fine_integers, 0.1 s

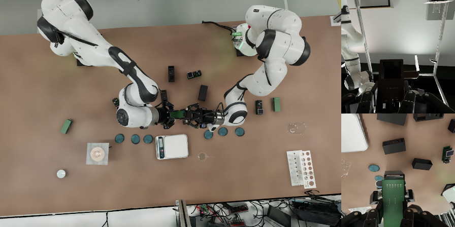R 461 2 322, -7 63 -77, -100 0 9, 35. L 460 37 273, -9 -95 30, 100 -10 1, 41. Camera 584 -39 1525, -11 1 -99, 7 100 0
46060,192,32154,-18243,18859,7432,3488,45991,3674,27253,10440,9388,-14149,4112

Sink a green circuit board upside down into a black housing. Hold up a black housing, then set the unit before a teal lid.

46098,-14,31954,-18261,18928,7412,14,46099,3783,26860,10437,9467,-14139,129
